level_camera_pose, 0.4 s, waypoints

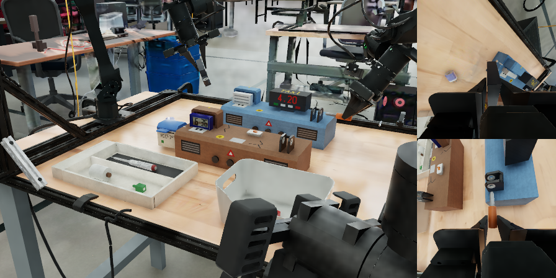R 355 326 942, -54 84 7, 51 26 82, 14. L -25 250 1192, 37 92 -15, 93 -37 6, 18. Camera 426, 0 38 92, 100 1 0
R589582486446584507551526582014 L494563548537592485593463506018

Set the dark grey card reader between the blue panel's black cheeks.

R589582486446584507551526582000 L522558544556578473576438478000
